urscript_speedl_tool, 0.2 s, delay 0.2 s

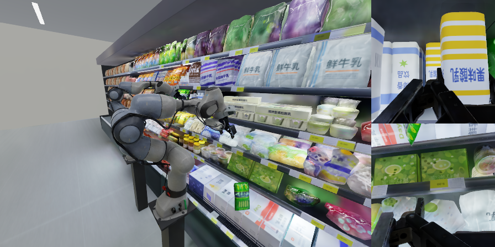R 273 322 830, 39 88 25, -56 1 83, 88. L -6 158 1476, 68 48 56, -64 1 77, 46. Camera 993, 0 27 96, 100 0 0

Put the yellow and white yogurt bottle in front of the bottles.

speedl(in_tool([0.000, 0.000, 0.000, 0.00, 0.00, 0.00]), a=5) # right
rq_move(0) # right
speedl(in_tool([0.020, 0.000, 0.015, 0.00, 0.01, -0.02]), a=5) # left
rq_move(237) # left
